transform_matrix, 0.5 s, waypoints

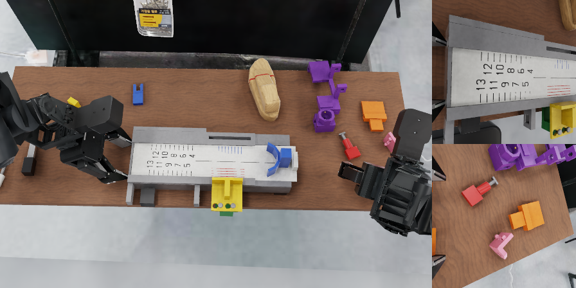R 477 -293 119, 51 -5 -86, -22 -97 -7, 83. L 483 165 121, 2 -57 -82, -100 -4 0, 62. Camera 144 -27 936, 42 2 -91, 5 -100 0
right matrix: 0.833 -0.219 0.509 0.477 -0.225 -0.973 -0.051 -0.293 0.506 -0.072 -0.859 0.119; gripper: 0.083
left matrix: 0.035 -0.999 0.021 0.483 -0.824 -0.040 -0.566 0.165 0.566 0.003 -0.824 0.121; gripper: 0.062

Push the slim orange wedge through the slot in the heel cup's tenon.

right matrix: 0.628 -0.109 0.771 0.468 -0.121 -0.992 -0.042 -0.291 0.769 -0.066 -0.636 0.118; gripper: 0.042
left matrix: 0.033 -0.999 0.021 0.483 -0.824 -0.039 -0.565 0.165 0.566 0.002 -0.824 0.121; gripper: 0.061
